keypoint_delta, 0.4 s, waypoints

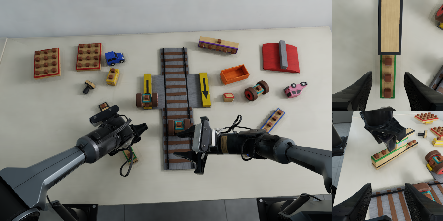R 38 705 227, -86 50 14, 16 -1 99, 55. L -139 739 248, -12 97 22, 86 -1 50, 54. Camera 827, 0 90 43, 100 0 0

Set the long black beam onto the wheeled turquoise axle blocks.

R500500500499501495501501504 L496563508502501501495500496
